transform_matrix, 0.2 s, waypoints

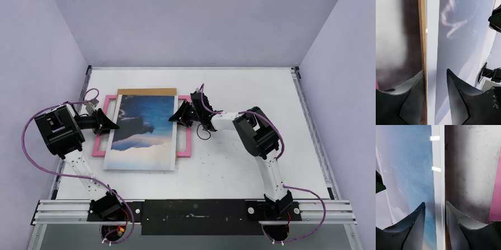R 407 93 30, 44 73 -52, -2 -57 -82, 26. L 363 359 30, 39 -77 -51, 4 -54 84, 26. Camera -156 28 934, 51 0 -86, 0 -100 0
right matrix: 0.899 -0.020 0.437 0.407 -0.369 -0.569 0.735 0.093 0.234 -0.822 -0.519 0.030; gripper: 0.026
left matrix: 0.921 0.044 0.386 0.363 0.347 -0.542 -0.765 0.359 0.176 0.839 -0.515 0.030; gripper: 0.026

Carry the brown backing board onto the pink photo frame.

right matrix: 0.894 -0.031 0.448 0.402 -0.384 -0.569 0.727 0.089 0.232 -0.821 -0.521 0.034; gripper: 0.000
left matrix: 0.917 -0.008 0.399 0.368 0.330 -0.549 -0.768 0.361 0.226 0.836 -0.501 0.030; gripper: 0.013
